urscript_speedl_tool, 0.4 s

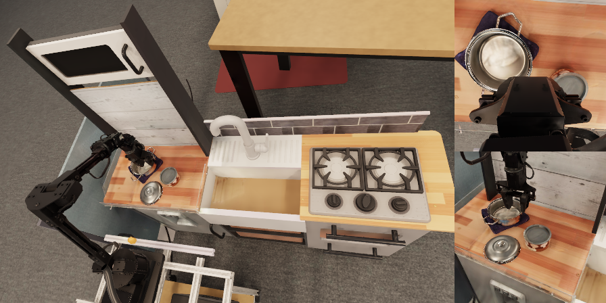R -492 695 412, 1 100 1, 100 0 -8, 30. Camera 875, -24 84 49, 96 28 0

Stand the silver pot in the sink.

speedl(in_tool([0.029, 0.001, 0.011, 0.00, 0.00, 0.00]), a=5)
rq_move(103)
